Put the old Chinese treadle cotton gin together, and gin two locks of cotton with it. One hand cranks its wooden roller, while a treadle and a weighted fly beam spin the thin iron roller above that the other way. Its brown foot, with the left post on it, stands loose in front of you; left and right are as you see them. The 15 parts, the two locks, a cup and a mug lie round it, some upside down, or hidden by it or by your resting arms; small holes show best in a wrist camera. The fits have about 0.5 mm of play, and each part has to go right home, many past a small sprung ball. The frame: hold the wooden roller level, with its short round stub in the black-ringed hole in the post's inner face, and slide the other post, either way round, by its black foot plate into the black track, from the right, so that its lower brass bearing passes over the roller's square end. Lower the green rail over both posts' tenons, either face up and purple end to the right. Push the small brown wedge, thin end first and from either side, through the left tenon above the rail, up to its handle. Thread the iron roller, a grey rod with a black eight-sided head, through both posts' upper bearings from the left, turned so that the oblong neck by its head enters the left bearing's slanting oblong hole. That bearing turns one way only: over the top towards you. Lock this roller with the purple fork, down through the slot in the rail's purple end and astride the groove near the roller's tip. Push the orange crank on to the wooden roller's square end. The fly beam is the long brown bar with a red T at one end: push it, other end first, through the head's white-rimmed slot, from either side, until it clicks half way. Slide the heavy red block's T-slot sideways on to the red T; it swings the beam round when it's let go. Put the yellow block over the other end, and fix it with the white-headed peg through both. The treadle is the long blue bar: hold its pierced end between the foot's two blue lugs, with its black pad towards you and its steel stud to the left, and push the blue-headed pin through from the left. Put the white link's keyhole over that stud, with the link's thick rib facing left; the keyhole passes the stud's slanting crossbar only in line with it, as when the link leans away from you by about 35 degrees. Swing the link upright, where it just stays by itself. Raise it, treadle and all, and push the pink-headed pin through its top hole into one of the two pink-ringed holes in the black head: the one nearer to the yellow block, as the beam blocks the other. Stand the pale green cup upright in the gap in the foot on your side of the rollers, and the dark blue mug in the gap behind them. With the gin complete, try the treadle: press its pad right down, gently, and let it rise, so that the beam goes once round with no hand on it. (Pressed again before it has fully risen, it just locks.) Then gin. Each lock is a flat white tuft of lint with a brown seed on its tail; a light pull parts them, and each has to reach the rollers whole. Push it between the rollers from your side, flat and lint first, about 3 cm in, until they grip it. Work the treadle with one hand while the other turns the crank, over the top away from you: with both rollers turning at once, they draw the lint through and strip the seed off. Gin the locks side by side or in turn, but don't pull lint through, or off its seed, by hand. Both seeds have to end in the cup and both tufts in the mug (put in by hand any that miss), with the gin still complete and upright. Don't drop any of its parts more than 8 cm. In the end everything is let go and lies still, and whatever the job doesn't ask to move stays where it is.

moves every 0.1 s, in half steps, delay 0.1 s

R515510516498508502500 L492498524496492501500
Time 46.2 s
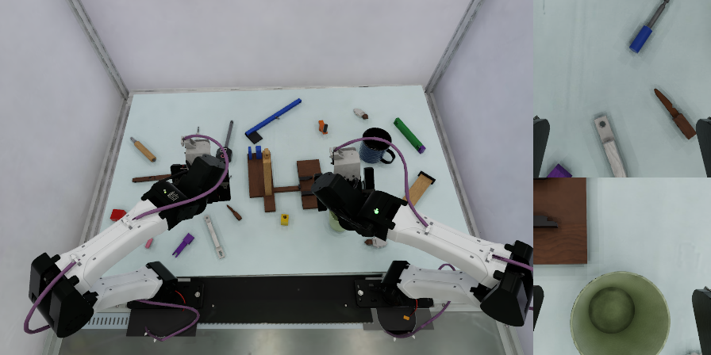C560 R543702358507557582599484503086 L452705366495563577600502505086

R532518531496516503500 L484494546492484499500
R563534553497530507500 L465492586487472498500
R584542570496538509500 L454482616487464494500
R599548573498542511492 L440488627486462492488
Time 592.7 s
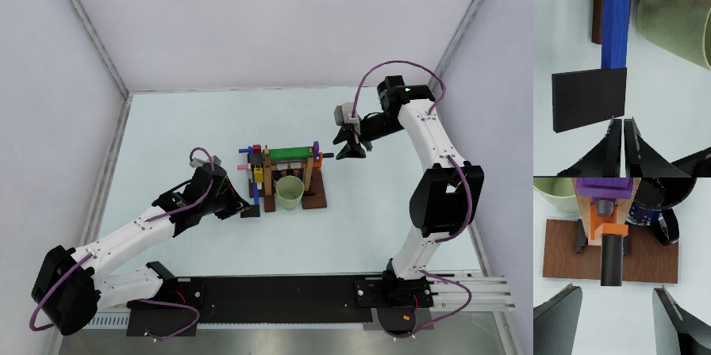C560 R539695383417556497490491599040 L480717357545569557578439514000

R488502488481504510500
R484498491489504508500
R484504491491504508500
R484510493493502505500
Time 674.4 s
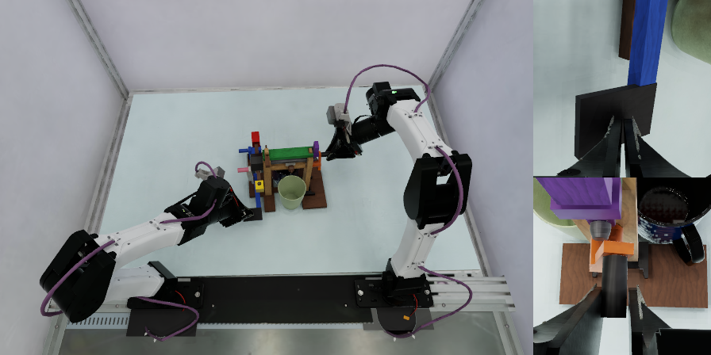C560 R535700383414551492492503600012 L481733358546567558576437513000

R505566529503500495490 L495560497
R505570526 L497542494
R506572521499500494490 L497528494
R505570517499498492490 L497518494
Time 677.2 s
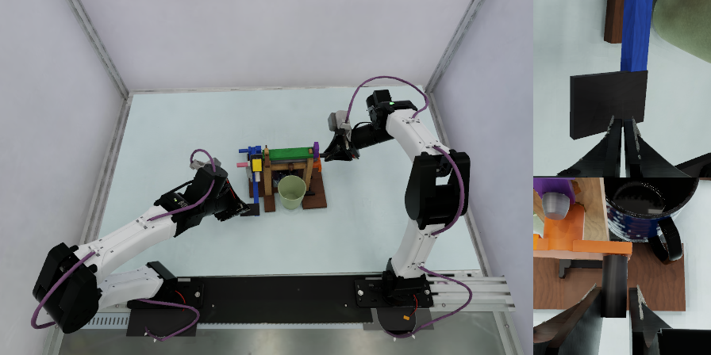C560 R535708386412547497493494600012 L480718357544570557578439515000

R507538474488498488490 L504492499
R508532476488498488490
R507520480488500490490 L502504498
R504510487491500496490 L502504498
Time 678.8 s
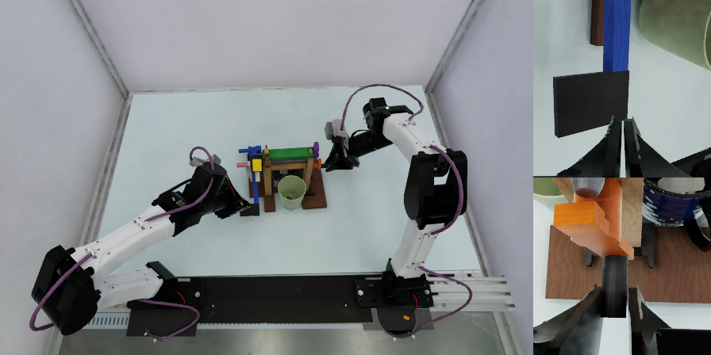C560 R535713382415552492492502600012 L479717357543571557579441515000

R498494509 L426496508494462534500
R497494507 L412496510497456537521
R497494507 L404500508497452541521
R497494505 L393510504500452545539
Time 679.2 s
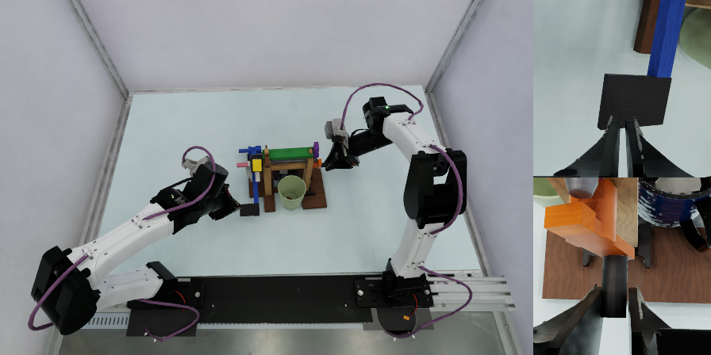C560 R535713382415552492492502600012 L470718357523578559584454528019

R497496505 L388512500501452549523
R498496502 L387512503505454550533
L387512503508454551520
L385514503510456553513
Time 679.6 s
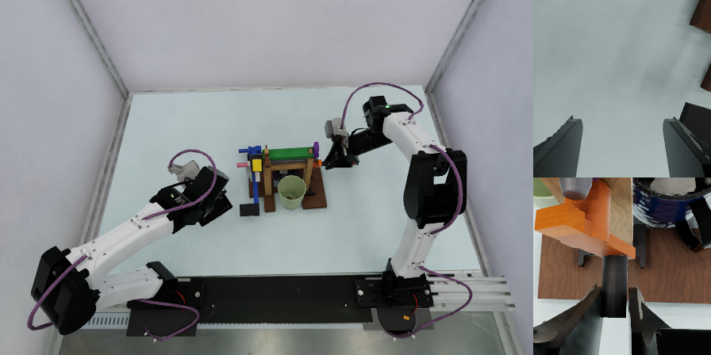C560 R535713383415552493492500600012 L458721356500580560585469542053

L382520502513458557500
L380528498513462559500
L379536492513464561500
L393532491512470555500
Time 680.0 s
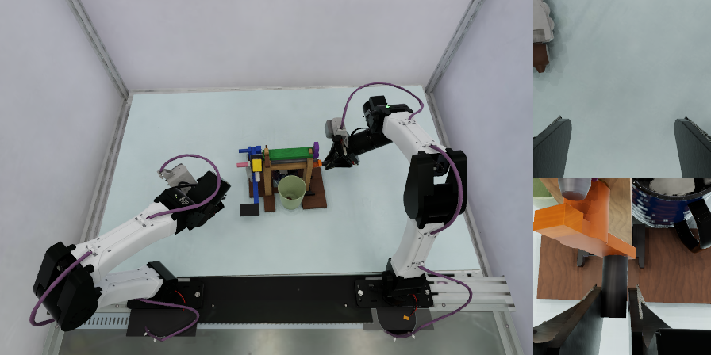C560 R535713383415552493492500600012 L443725356470574561582487555060

L407522493513476546500
L435506498512482532500
L453496501510486523500
L466490504509490517500
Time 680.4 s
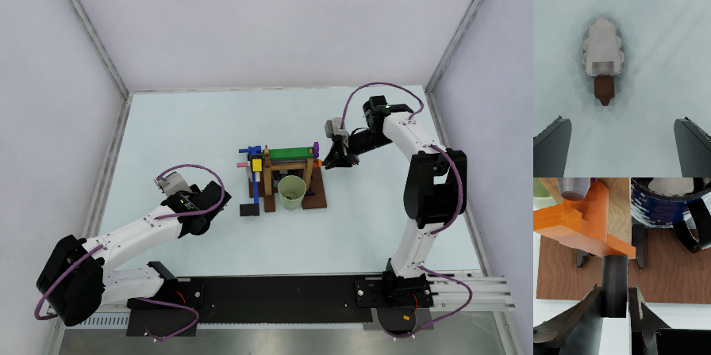C560 R535713383415552493492500600012 L434728354457567560580497561060

L470492502507492515500
L474492501507492515500
L474494501505492513500
L475496498504494511500
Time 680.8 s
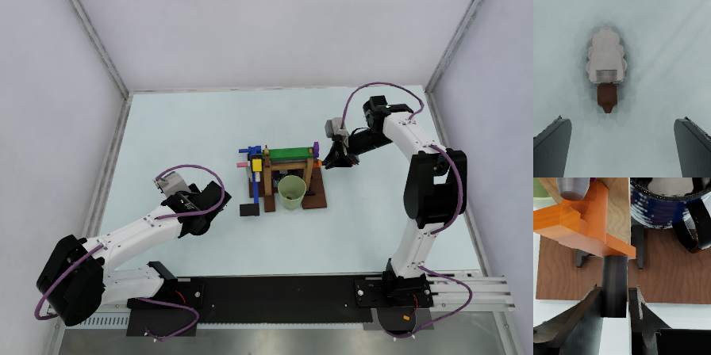C560 R535713383415552493492500600012 L433727355454565561578497562060

L481496497502496510500
L487498496501498508500
R499500496 L493498497
R499500496 L495500497
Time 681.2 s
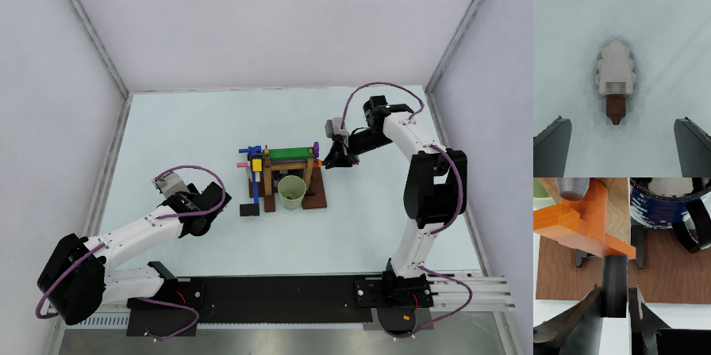C560 R535713383415552493492500600012 L431726355451562561578499563060

hold
R499500496
hold
hold
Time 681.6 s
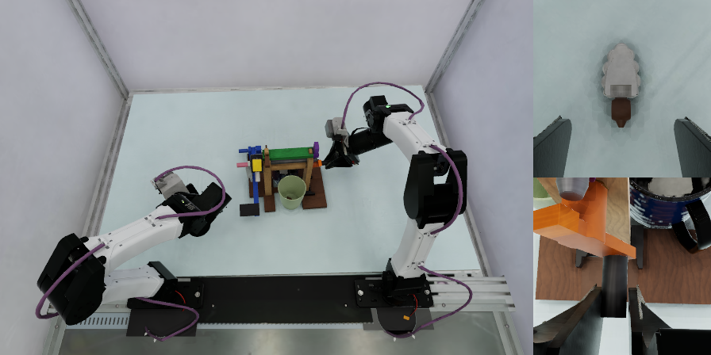C560 R535713383415552493492500600012 L430726355450561561577500564060

R499500496
R499502496 L498520502498500498485
R499500496 L495536505498498498485
R499500496 L495540507498498498489
R499502496 L502538512501500496495
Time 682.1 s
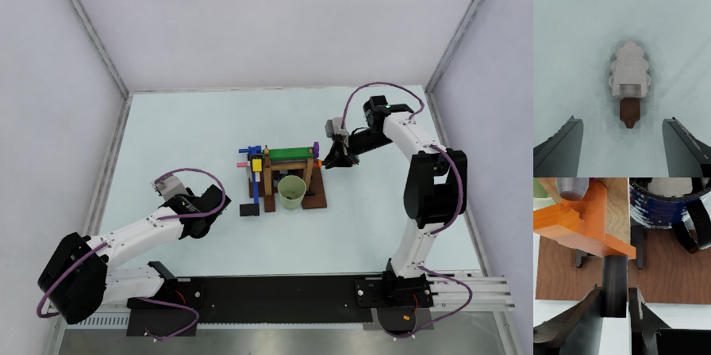C560 R535713383415552493492500600012 L429729354448562559577503564045

L509530517505502493500
L511526516505502493500
L511522514503502493500
L513518514503502493500
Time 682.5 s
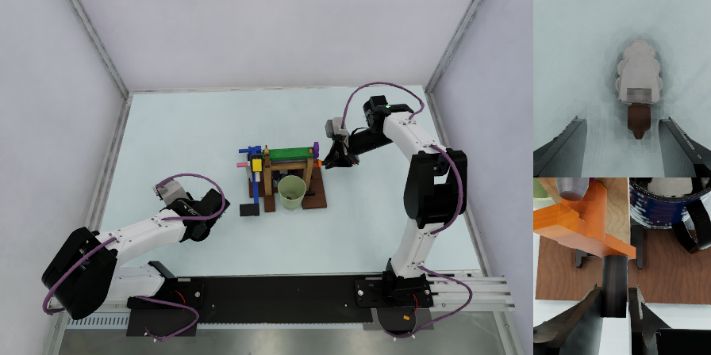C560 R535713383415552493492500600012 L428735354448561559576503565041

L512518512503502493500
L510518510501502494500
L510520510
L510516510
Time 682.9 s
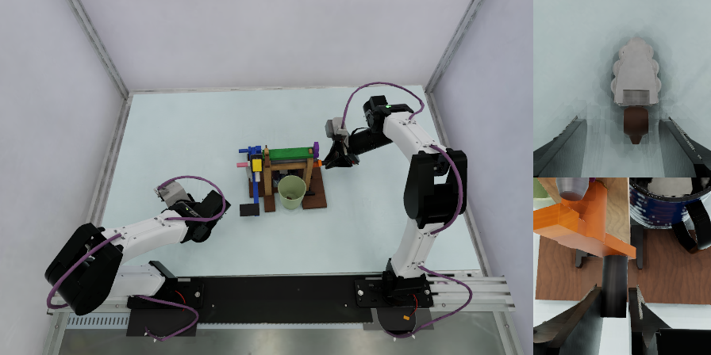C560 R535713383415552493492500600012 L428737354448561559576502565041

L512510510
L512506508
L510502508
L509502506
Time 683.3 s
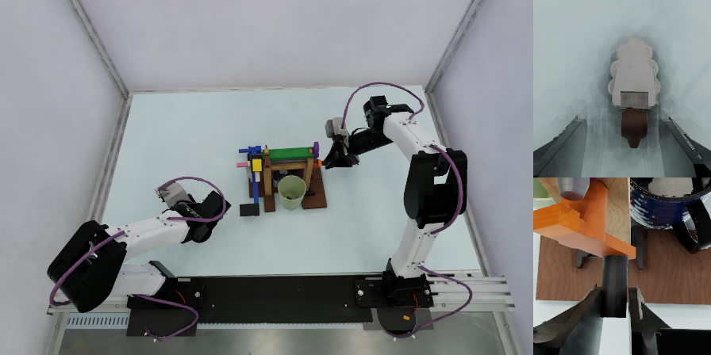C560 R535713383415551493492500600012 L428738355448561560576502565041

L509502506
L509504504
L509504502
L506504501
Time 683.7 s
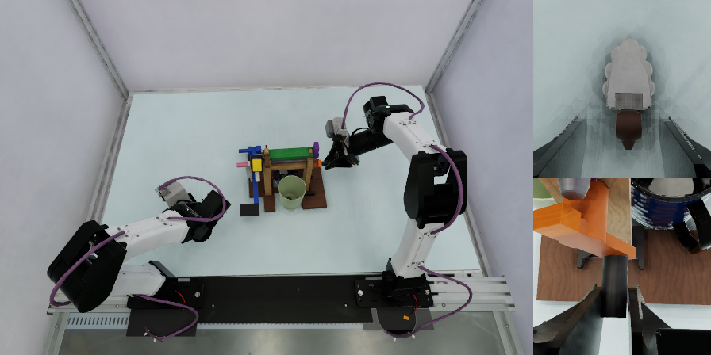C560 R535713383414551493492500600012 L429739355449562560577501564041

hold
hold
hold
hold
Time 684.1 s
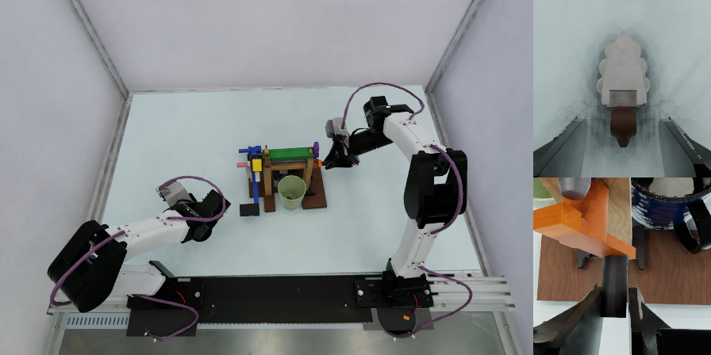C560 R535713383414551493492500600012 L430739355450563560577500564041

hold
L498504502
L501510504
L501510504
L500508502502500502460
L500502502502500500460
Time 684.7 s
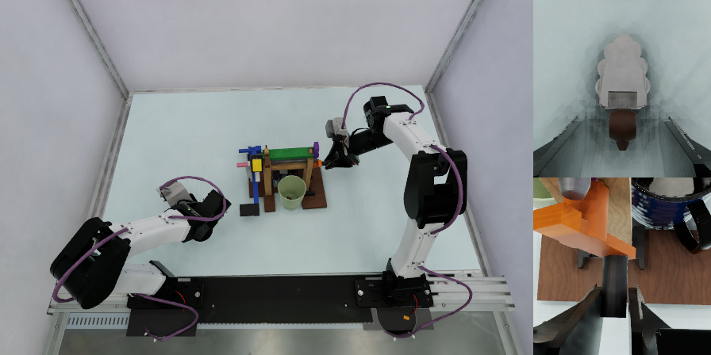C560 R535713383414551493492500600012 L430740356450563559577501564027

L500500500502500500473
L500498500502500500487
L500498500502500500487
L500498500502500500487
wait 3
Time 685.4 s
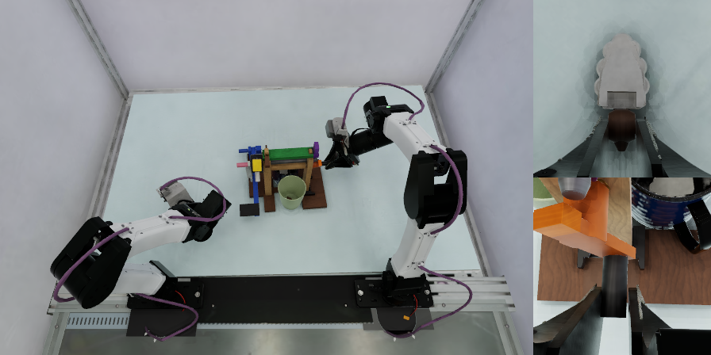C560 R535713383414551493492500600012 L430741356450563560577500564014

hold
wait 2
L498480500
L498460500
L504440501
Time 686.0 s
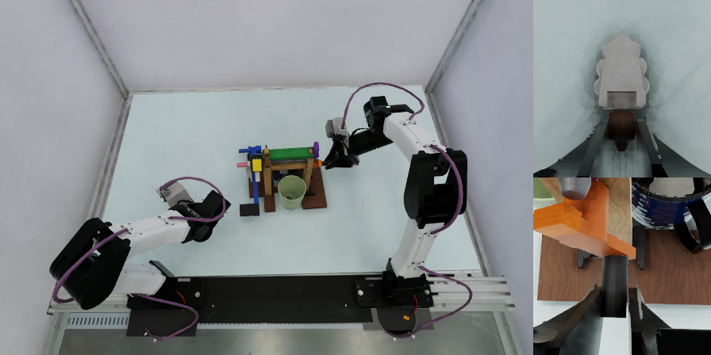C560 R535713383414551493492500600012 L429740356450563560577499564014

L513424504500502502490
L535414502498508502490
L550414495497512505490
L577414486497520505490
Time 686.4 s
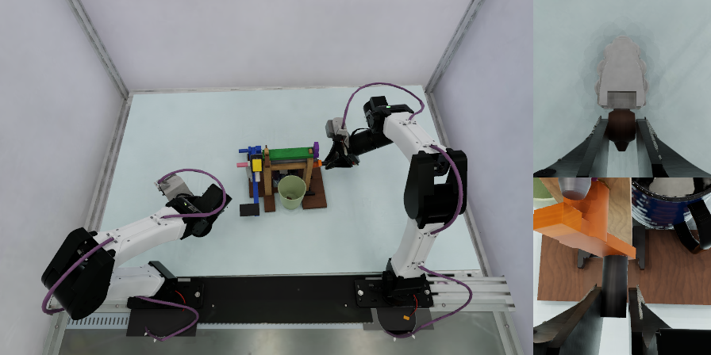C560 R535713383414551493492500600012 L433730357453563562579498562014

L592416481499524506490
L603422477499526508490
L604426479500526510490
L605426487504526509490
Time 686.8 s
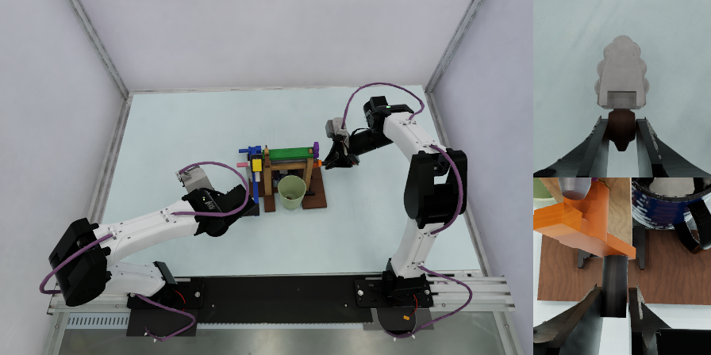C560 R535713383414551493492500600012 L454717355467563570589497545014

L606428492506526509490
L612432502506526509490
L617436507506526509490
L623446514506526509490
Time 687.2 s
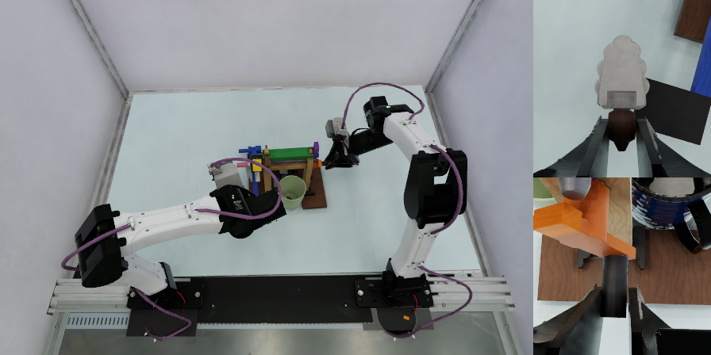C560 R535713383414551493492500600012 L475708354478563575595496531014

L625454515506528509490
L628464523506530511490
L631470528508530511490
L618476545508528509490
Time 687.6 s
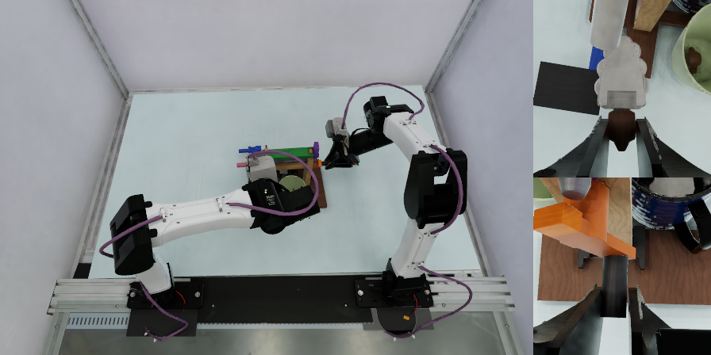C560 R535713383414551493492501600012 L493704356486562577598498519014

L605480560509524506490
L569480564509518502490
L544480563506512501490
L521482547506506501490
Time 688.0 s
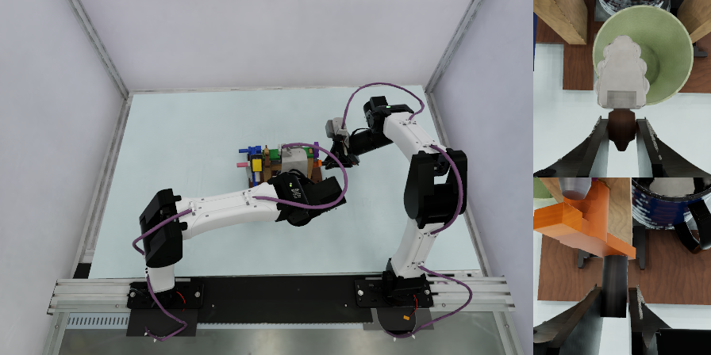C560 R535713383414551493492501600012 L508703363493560580600501507014

L518482531
L519486515
L516490511
L516490509
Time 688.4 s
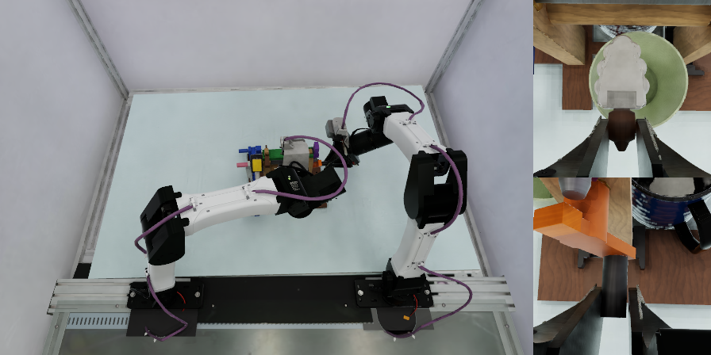C560 R535713383414551493492501600012 L508703366494559580600502506014

L516490509
L514490508
L507494505
L501498504
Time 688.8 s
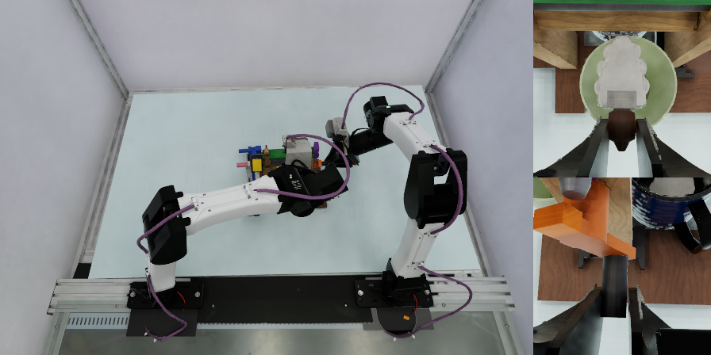C560 R535713383414551493492501600012 L510702367495559581600501505014

hold
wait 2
L498500509
L497498515
L496498521
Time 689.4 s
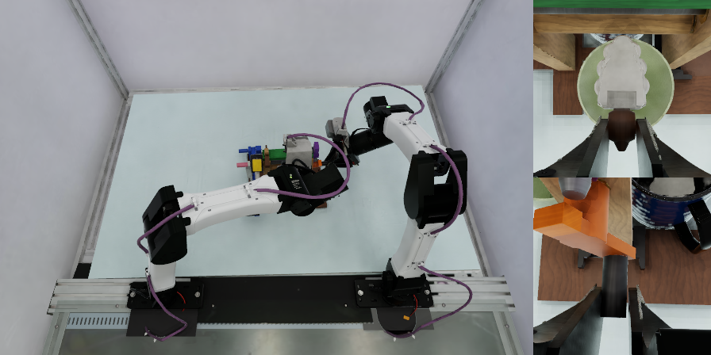C560 R535713383414551493492501600012 L510701367495558581600501505014

L498498523
L502498520
L504498520
L504498520
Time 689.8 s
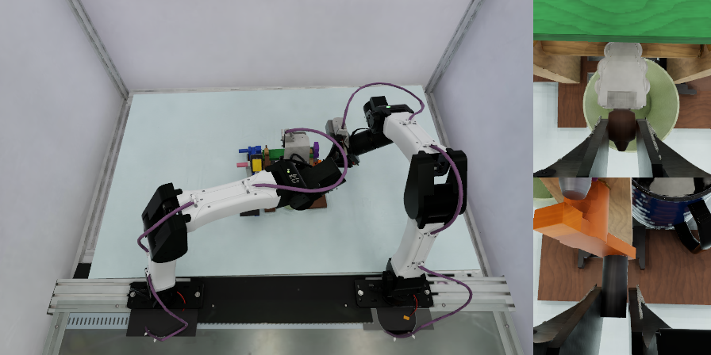C560 R535713383414551493492501600012 L509701371494558582600501507014

L504500520
L505500513
L506502511
L508500511
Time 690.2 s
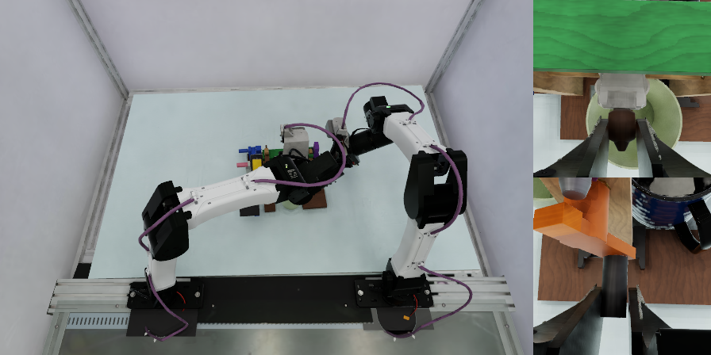C560 R535713383414551493492501600012 L508701374493557582600502507014

L508498511
L507498515
L506496519
L506498519
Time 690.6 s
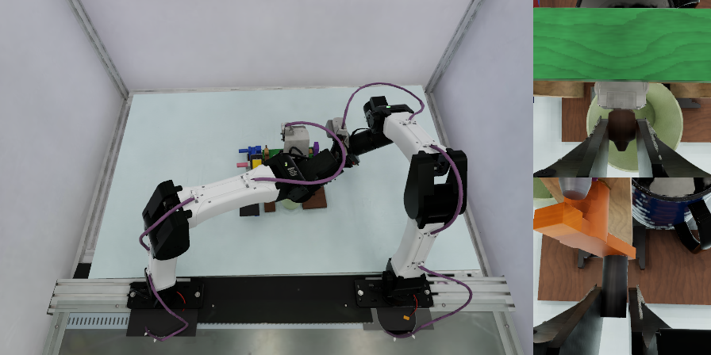C560 R535713383414551493492501600012 L508701375494558581600503506014

L507496515
L508496509
L509496506
L509496504
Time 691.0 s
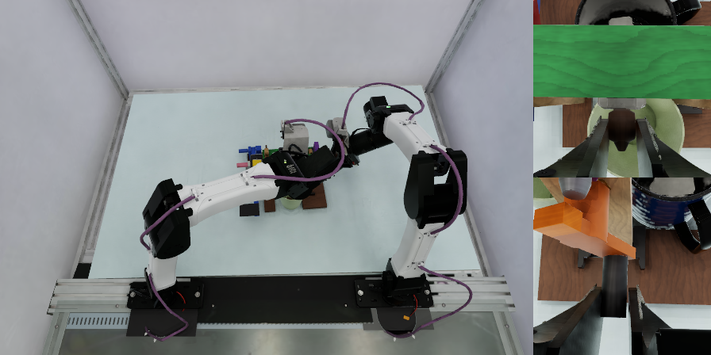C560 R535713383414551493492501600012 L508701377494558581600503506014

L509496504
L507496505
L507496505
L507496503
L506496501
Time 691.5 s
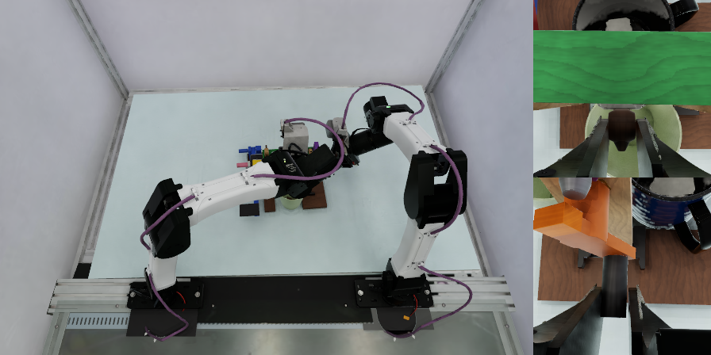C560 R535713383414551493492501600012 L508701377494559581600502506014

L504496499
L504496499
L504496499
L504496499
L502496500
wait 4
L502498498502500500514
L502498498502500500513
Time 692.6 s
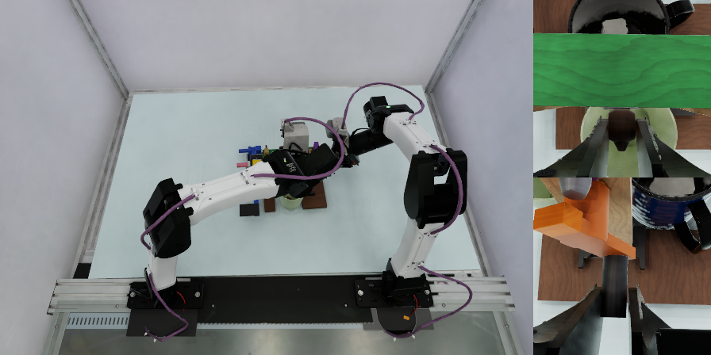C560 R535713383414551493492501600012 L509701377495559581600501506014

L502498498502500500512
L493502497
L489486486499500506500
L489468476499500506500
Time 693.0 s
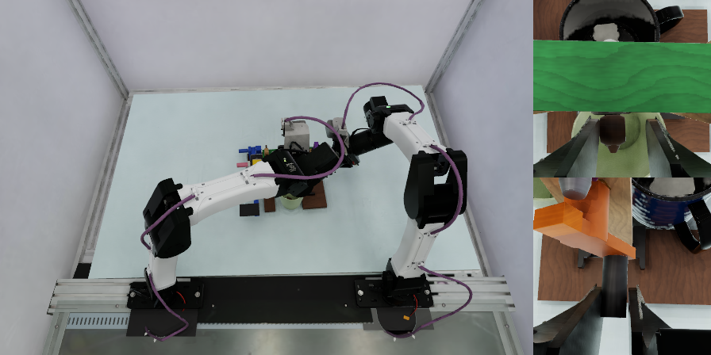C560 R535713383414551493492501600012 L510700378496558582600498506026

L489450465499500506500
L490440457497500507500
L485444454495498507500
L479448453493496507500
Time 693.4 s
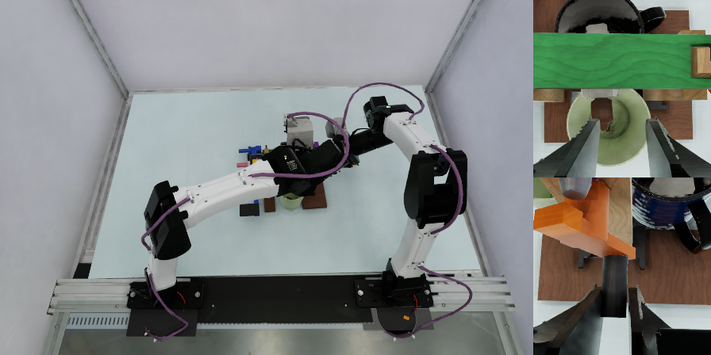C560 R535713383414551493492501600012 L513691375499557582600495504026

L476476449486494499500
L476504446476494492500
L469540445470496483492
L467554441466498472492
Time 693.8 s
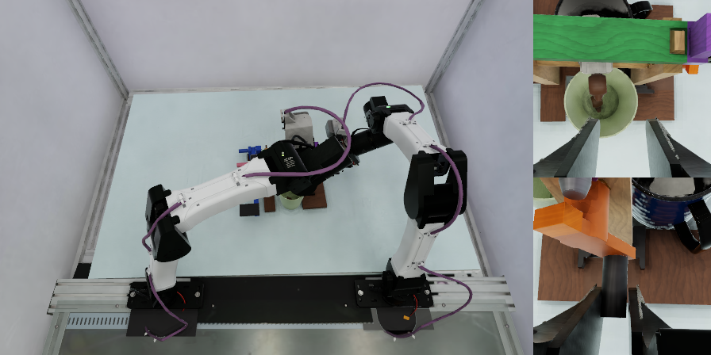C560 R535713383414551493492501600012 L513685370501559581599490506025

L459558432467500465487
L467546431470500457492
L466540439472500456491
L463540442472500458495
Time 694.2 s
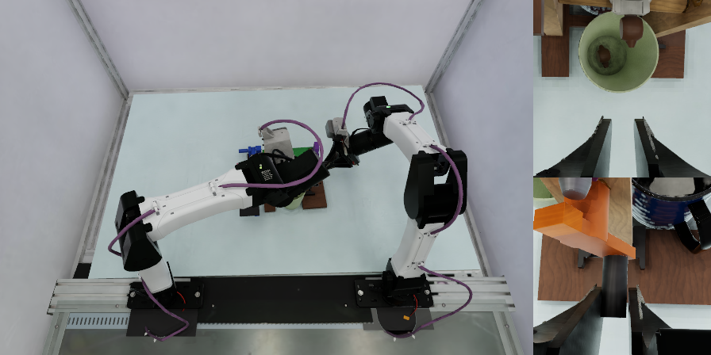C560 R535713383414551493492501600012 L506692360509568573597478508011

L452544452470500461490
L446546459470502461495
L444542474473504464500
L450536485475506466500
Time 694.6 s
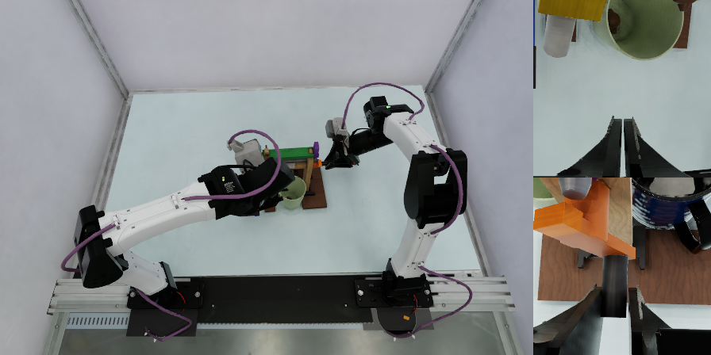C560 R535713383414551493492501600012 L494697355522572565591460514000

L462532493480508469500
L467536496481512473500
L469544498485516476500
L469548500488518478500
